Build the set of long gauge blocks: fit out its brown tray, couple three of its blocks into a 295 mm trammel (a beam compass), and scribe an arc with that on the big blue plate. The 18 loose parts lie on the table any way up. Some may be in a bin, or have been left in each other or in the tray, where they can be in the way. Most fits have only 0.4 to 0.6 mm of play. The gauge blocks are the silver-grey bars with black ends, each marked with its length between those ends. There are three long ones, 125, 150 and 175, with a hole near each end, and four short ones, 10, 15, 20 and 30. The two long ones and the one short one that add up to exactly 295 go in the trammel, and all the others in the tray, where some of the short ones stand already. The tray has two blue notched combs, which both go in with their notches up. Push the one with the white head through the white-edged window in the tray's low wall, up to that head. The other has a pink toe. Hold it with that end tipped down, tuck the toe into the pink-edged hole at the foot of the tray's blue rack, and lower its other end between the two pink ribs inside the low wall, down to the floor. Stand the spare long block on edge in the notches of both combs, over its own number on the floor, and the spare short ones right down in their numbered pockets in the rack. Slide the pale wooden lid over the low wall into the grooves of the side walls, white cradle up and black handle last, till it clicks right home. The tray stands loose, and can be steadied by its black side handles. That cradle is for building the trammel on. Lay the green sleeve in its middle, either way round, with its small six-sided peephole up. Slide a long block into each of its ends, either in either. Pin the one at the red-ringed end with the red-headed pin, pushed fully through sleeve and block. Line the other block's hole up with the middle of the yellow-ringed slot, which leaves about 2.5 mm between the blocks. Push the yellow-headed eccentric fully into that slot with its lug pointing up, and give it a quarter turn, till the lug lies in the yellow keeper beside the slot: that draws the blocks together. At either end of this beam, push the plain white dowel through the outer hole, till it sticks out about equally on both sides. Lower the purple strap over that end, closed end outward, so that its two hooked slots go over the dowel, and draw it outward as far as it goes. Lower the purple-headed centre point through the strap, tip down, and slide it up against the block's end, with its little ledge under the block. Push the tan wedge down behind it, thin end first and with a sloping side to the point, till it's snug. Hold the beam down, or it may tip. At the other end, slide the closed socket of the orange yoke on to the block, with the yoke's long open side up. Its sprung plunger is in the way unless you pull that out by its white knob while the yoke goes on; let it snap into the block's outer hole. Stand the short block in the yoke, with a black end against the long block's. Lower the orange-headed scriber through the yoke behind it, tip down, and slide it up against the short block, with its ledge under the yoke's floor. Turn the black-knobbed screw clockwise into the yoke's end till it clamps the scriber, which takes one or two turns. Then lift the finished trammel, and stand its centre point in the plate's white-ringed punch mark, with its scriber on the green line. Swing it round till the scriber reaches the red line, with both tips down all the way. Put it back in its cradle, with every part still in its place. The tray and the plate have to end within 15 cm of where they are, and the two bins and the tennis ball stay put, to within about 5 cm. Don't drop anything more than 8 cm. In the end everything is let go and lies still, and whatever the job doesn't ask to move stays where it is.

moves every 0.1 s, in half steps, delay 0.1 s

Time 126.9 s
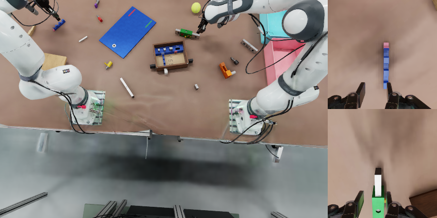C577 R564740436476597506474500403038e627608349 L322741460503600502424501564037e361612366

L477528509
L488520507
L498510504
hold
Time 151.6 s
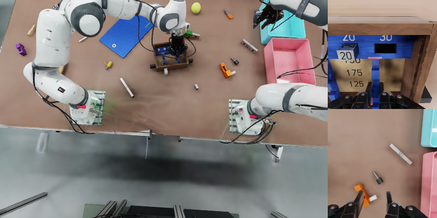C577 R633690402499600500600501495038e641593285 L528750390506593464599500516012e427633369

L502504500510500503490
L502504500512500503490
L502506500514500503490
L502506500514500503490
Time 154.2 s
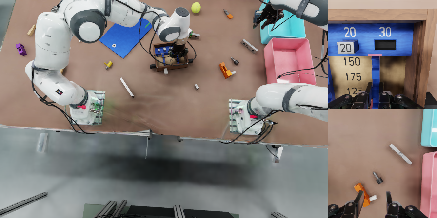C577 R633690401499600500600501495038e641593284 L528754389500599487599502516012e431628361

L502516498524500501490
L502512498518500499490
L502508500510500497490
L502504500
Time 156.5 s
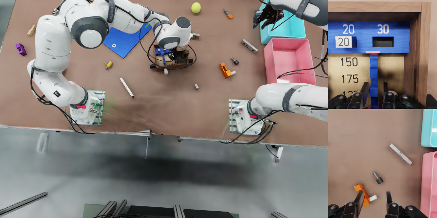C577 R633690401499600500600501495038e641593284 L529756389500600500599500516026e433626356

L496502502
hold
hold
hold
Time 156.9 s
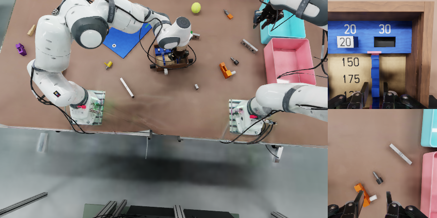C577 R633690401499600500600501495038e641593285 L528756389499600500599501516026e433626356

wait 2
R481514511500516502500 L500474500
R459530520500532504500 L502450500
R442542530500542506500 L502420502
R434552536498546506500 L502396500
R446548533496536506500 L502406498
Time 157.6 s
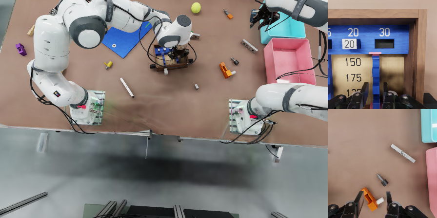C577 R628692403499600503598502481038e640593286 L528751390499600502599501516026e432624354

R452546533494534508500 L505408510494490494525
R454542535494534508500 L507414520491480490525
R454540537496536508500 L510418529487474487524
R442544542497540510500 L515430545485464481510
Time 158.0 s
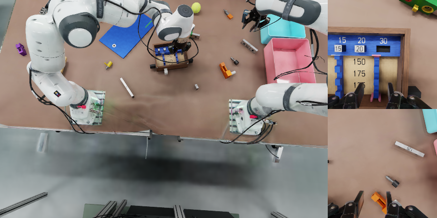C577 R622699406497600503593504463038e639592292 L529738393500600503598499520046e428618352

R431548546497546510500 L519442555485458479500
R423552551495550512500 L524464565482454475500
R421556553493552512500 L528480568482452473500
R419558555493552514500 L532492572480450473500
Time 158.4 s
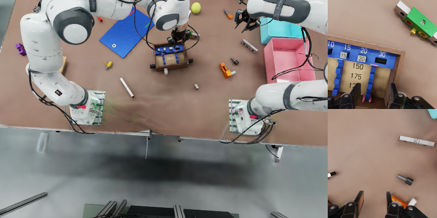C577 R613705409495600505582507443038e637591298 L529730402508600500592493540052e425616354

R419558557491552515500 L536498574478450473500
R419560557491552515500 L541504578478450473500
R417560557491552515500 L545506581476450471500
R417560555491552515500 L547506583476450471500
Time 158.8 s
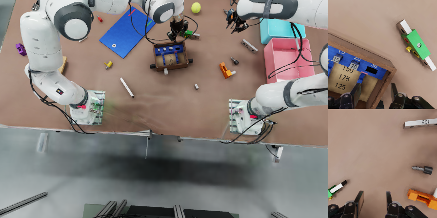C577 R603712414491599505563510423038e636592309 L530729412518598496578488562052e423618358

R415560555491552515500 L547504585474450471500
R413560553489552515500 L547502587474450473500
R413560553489552515500 L547502589472450474500
R411562553489552515500 L547514589472450474500
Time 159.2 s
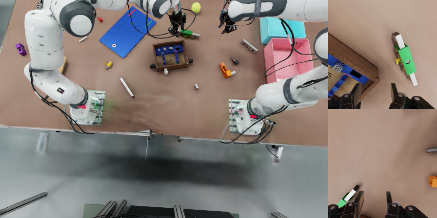C577 R593720420487599506540511409038e635594320 L532729424529595492559488580052e422622364

R411564551489552515500 L548526591470452474500
R417562549489546513500 L545550585472456474500
R423560545489542513500 L545566581472460476500
R434552542491536511500 L542568570477464477500
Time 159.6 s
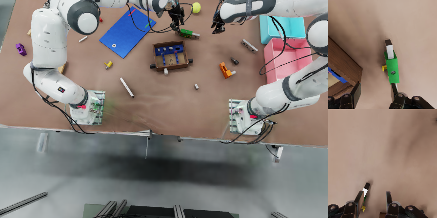C577 R582727425482598506514509401038e634597331 L534733435539592489539495592052e423630370

R436550542490536509500 L541548550483474481500
R440548540490534509500 L538522534489484485500
R444548537490532507500 L533500520493490486500
R458540531492522504500 L529486514495494486500
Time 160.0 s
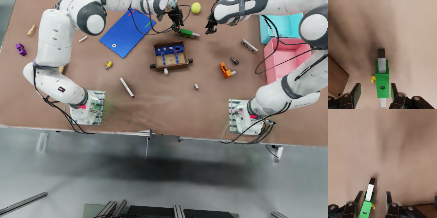C577 R574732428479597507495506400038e632601338 L536742440543589488529499596052e425638375

R464538528494518504500 L525486511495494488500
R468534528494516504500 L521490511495496488500
R469532526494516502500 L517496509495496490500
R471532524494514502500 L511502509498498494500
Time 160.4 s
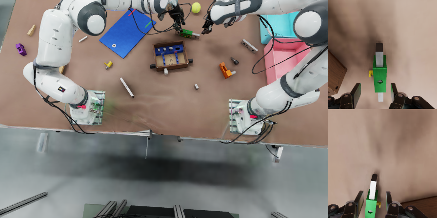C577 R570735431477597507485503401038e630603342 L538740441546588487526500596052e425639375

R471530522496512502500 L506506506
R471532522496512502500 L504504504
R473532520496512502500
R475530520496510502500
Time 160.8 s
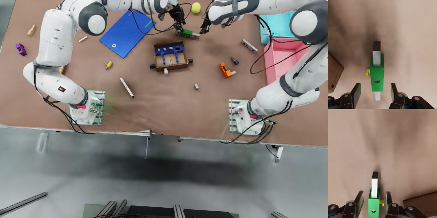C577 R568736432476597507478502402038e629605345 L539741442548587487525501597052e425641376

R479526517496508502500
R483524515
R487522515 L496500498
R487520513 L496500498
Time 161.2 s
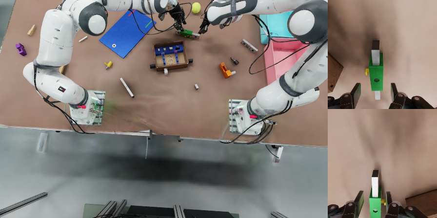C577 R566738433476597507475501403038e628606346 L540740442549586487526500597052e425641376

R487520511 L496500498
R487520511 L496500498
R488518509 L496500498
R490514507 L496500498
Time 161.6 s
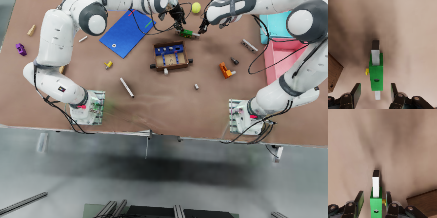C577 R566739434476597507474501403038e628606347 L540740442549586487526500597052e425641376

R494508504 L496500498
L496500498
R502496500 L496500498
R504492498 L496500498
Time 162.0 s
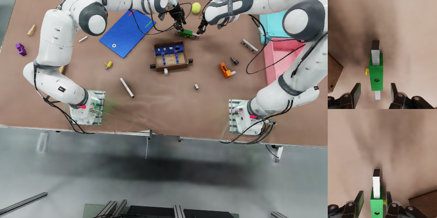C577 R564741435476597506474500404038e627608349 L540740442549586487526500597052e425641376

R504494496 L496500498
R504494496 L496500496
R504494496 L496500496
R504494496 L496500496
R504494496 L496500496
R504494496 L498500496
R504496494 L498498498
R504498494
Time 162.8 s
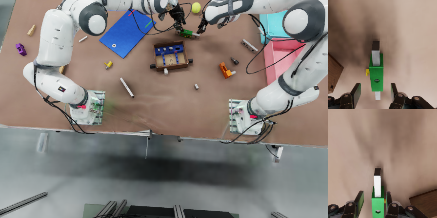C577 R564740435475597507474500404038e627608349 L540741442548587487526500597052e425641376

R506500492
R506502492
R506502494
R504500496
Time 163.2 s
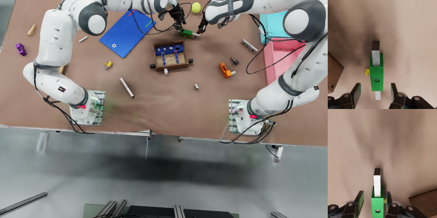C577 R564740435475597507474500404038e627608349 L539740442548587487526500597052e425641376

hold
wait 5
R490530505 L510516499
R480552507 L518528497
R477560509 L520534497
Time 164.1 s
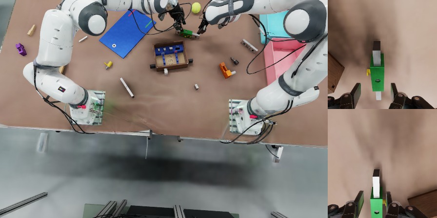C577 R565740434476597506474500403038e627608349 L539741442548587487526500597052e425641376

R471570514502500502500 L526540498
R469568520 L528542504
R469562524 L529538512
R471554526 L531532518502496496500
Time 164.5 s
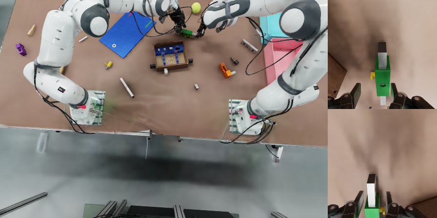C577 R564748433476597505474498403038e626611352 L540745439546587485528501596052e427642375

R474540528 L529526520502494494500
R474536528 L529524520502494494500
R476532528 L529522520502496494500
R475534526 L529522518502496496500
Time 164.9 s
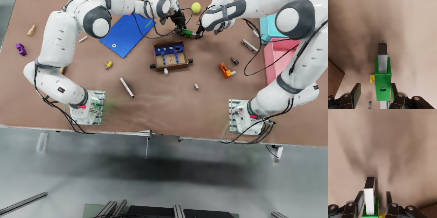C577 R562752433475597505474498404038e625613355 L541748439546587485527502596052e428644375

R475536526 L531522518502496496500
R475536526 L531524518502496496500
R477534525 L529524518502496496500
R479528523 L525520519502496496500
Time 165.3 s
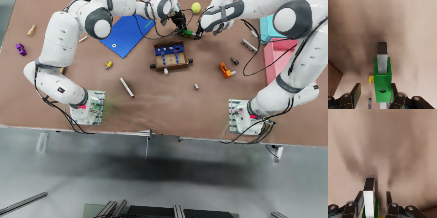C577 R562754433475597505474498404038e624615356 L543749438547587485527502596052e429646376

R479522523 L521516521502496496500
R481518523 L519512521502496496500
R481516523 L519510521502496496500
R481518521 L519510521502496496500
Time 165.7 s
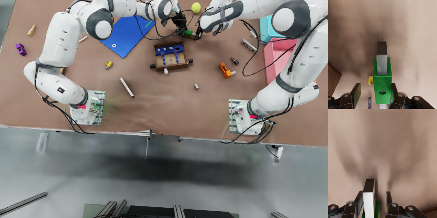C577 R561755434475597505474498404038e623616357 L543750438547587485527502596052e429648376

R483518519 L517510519
R489516513 L515506515
R494510508 L511500509
R502502506 L506496506
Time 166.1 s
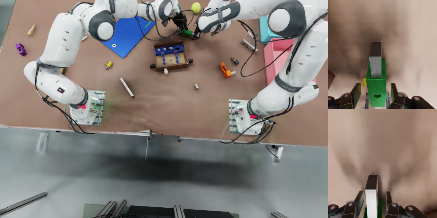C577 R559758436475596506474500403038e622618358 L545752440548587486526501596052e430651376

R504496502 L502492502
R506492500 L500492498
R504492496 L496496496
R504494494 L494500496
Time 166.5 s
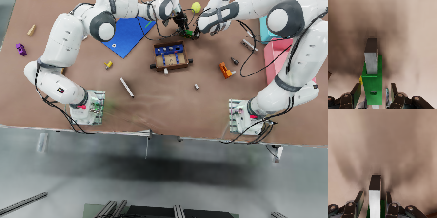C577 R559758437475597507475500403038e621619359 L547752441549586487526500597052e431652376

R504494494 L492500496
R504494494 L492500498
R504494494 L492500498
R504494494 L492500496
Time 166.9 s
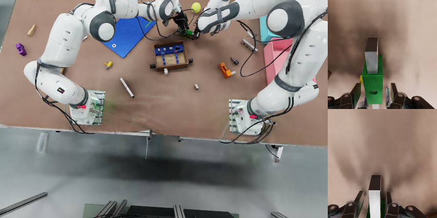C577 R559758437475597507474500403038e621619359 L547751441549586487526500597052e431652376

R504494494 L494500496
R504496492 L494500496
R504498492 L494500496
R504500492 L494500496
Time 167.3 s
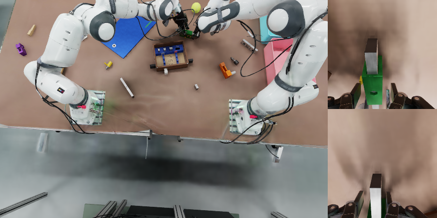C577 R559758437475597507474501403038e622619359 L546752441549586487526500597052e431652376

R504500494 L496498496
R502500496 L496498496
L498496496
L498496498
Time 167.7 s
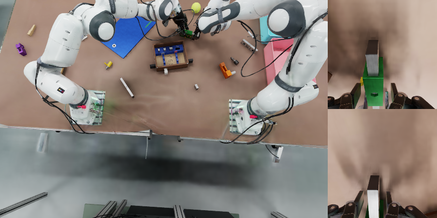C577 R559758436475597507474500403038e622618359 L546752441549586487526500597052e430651376

hold
hold
hold
R498500500500500502463 L500502500500500500460
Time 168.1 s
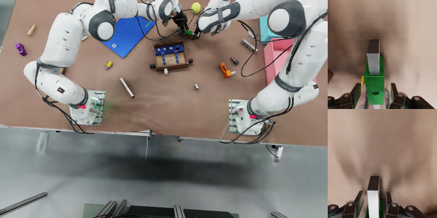C577 R559758436475597507474500403038e622618359 L546751441549586487526500597052e430651376

R498500500500500502463 L500502500500500500460
R498502500500500502464 L500502500500500500460
R500502500500500500479 L500500500500500500467
R498502500500500500486 L500500502500500500471
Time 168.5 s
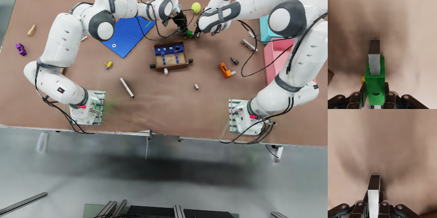C577 R559757436475597507474500404014e622618359 L546751440548586486526501597028e430651376

R498502500500500500486 L500500502500500500471
R498502500500500500486 L500500502500500500471
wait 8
R504502500
R508502498
R512502497
R516502495
R524502493
R530502492
R537502490
R545502487
R549502485
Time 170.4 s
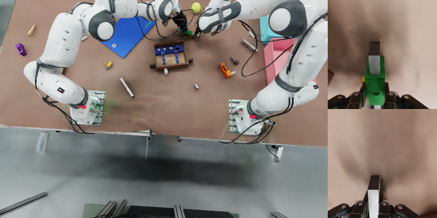C577 R560757436475597507474500403014e623618358 L546751440548586486526501597029e430651376

R549502485
R547500487
R543500487
R539500488
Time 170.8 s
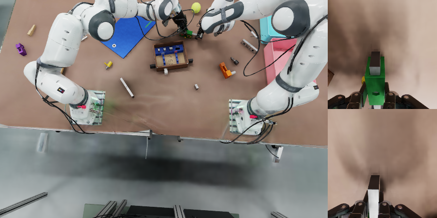C577 R565757435476597506474500403014e624616358 L546751440548586486526501597029e430651376

R535500490
R535500490
R533500490
R530500492
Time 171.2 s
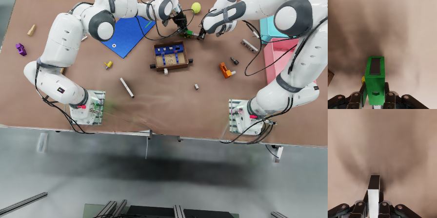C577 R568757434476597506474500403014e626615357 L545751441548587486526501597029e430651376

R524500493
R522500493
R520500493
R520500495
R520500495
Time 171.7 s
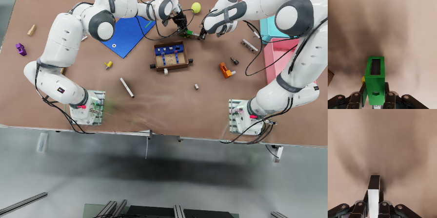C577 R568758434475597507474500403014e626615357 L545751441548587486526501597029e430651376

R520500495
R518498495
R512498497
hold
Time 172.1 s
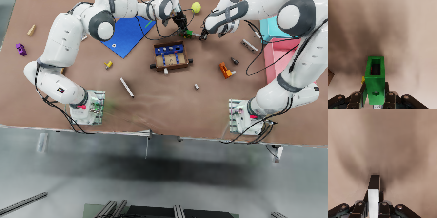C577 R571758433475597506474500403014e628614357 L545751441548587486526501597029e430651376

R496498500
R492498502
R492498502
R492498502
R492498502
R492498502
R492498502
R492498502
R492498502
R492498502500500500515
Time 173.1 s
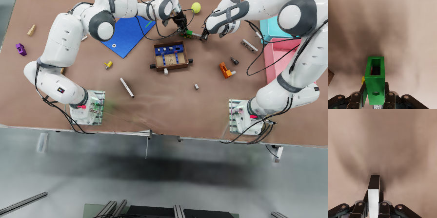C577 R572758433475597506474500403014e628614356 L545751441548587486526501597029e430651376

R492498502500500500515
R492498502500500500515
R494498502500500500507
R498498504 L506502496
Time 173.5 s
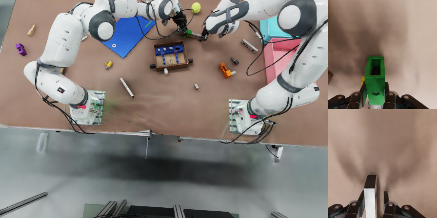C577 R571758432475597506474500403029e628614356 L545751441548587487526500597029e430651376

R502498506 L506502494
R502500506 L506502494
R504500504 L506502494
R504502504 L506502494
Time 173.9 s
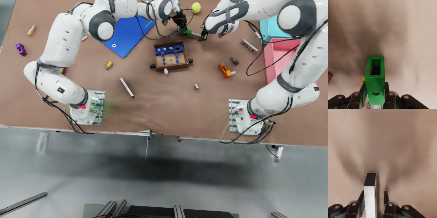C577 R570757433475596507474500403029e627614356 L545751442548587487526500597029e430651376

R504502502 L506502494
R504502502 L506502494
R504502500 L506502494
L504502494
L502502496
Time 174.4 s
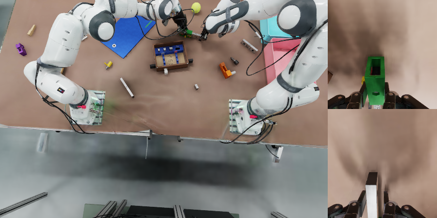C577 R571757433475597507474500404029e628614356 L546751441548587487526500597029e430651376

L502502496
hold
R482502505
R469502510
R467502510
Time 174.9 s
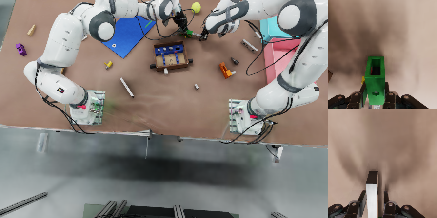C577 R570757433475597506474500404029e627614356 L546751441548587487526500597029e430651376

R463506512
R465510512
R469514514
R473516514
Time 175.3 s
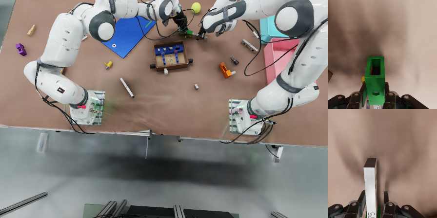C577 R565756434474596506474499404029e625614356 L546751441548586487526500597029e430651376

R483516513
R485514513
R485514511
R481512511
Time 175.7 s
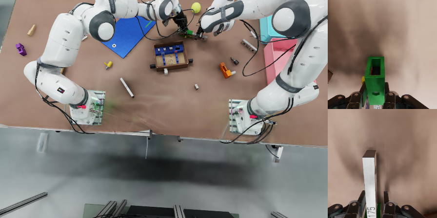C577 R563756435474596506474499404029e624616357 L546751441548586487526500597029e430651376

R479512511
R483514511
R490514509
R496514508
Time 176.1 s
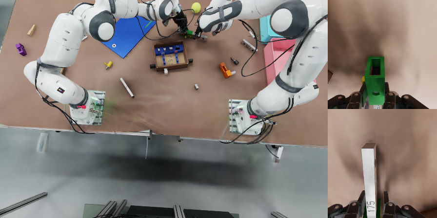C577 R560756435474596506473499404029e622616357 L546751441548586487526500597029e430651376

R498514508
R498512506
R498512506
R498512506
R498510504
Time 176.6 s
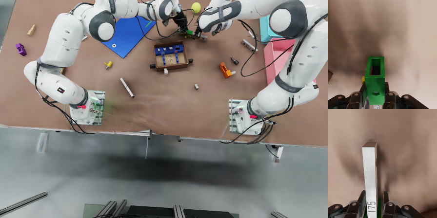C577 R560757436474596506474499404029e622617358 L546751441548586487526500597029e430651376

R498506504
hold
hold
R502496500
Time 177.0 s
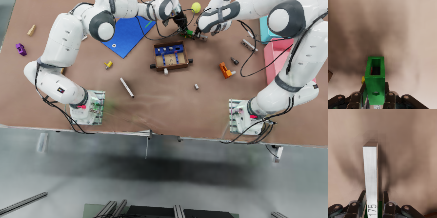C577 R560758436475597506474499403029e622618359 L546751441549586487526500597029e430651376

R502496500
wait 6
R502496498500502500471
R502498498500502500471
R502498498500500500473
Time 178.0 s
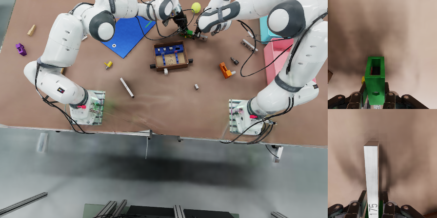C577 R560758437475597506474500404021e622618359 L546751441549586487526501597029e430651376

R502498496500500500486
R502498496500500500486
R502498496500500500486
R502498496
R502498496
R500498496
R502498496
R500498496
R500498496
hold
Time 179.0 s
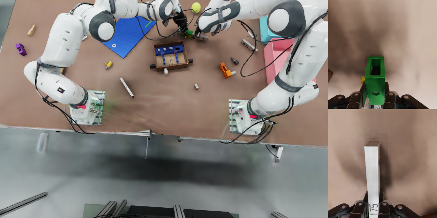C577 R560758436475597507473500404014e622618358 L546751441549586486526501597029e430651376

L496500502
L496500502
L496500504
L496500502
L496500502
L496500502
L496500502
L496500502
L496500502
L496500502
R504498498 L496500502
R508496498 L496500502
R514496495 L496500504
R518494495 L494500504
R524494495 L494500506
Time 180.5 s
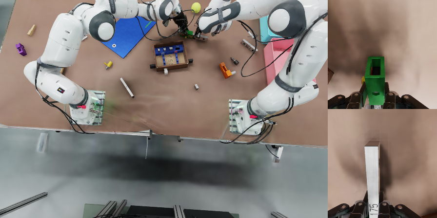C577 R560758436475597507474500404014e622617358 L547751440549586486526501597029e430651376

R530494494 L494500506
R536494494 L492500508
R540494494 L492500508
R544494493 L491500511
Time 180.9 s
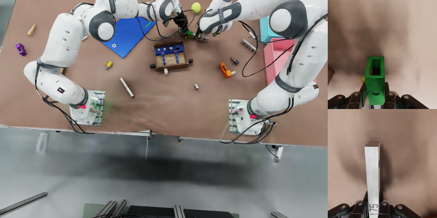C577 R562758435476597507473500404014e622617357 L547751439549586486526501596029e431651376

R546494493 L491500511
R546494493 L491500511
R546496493 L491500511
R548496493 L491500511
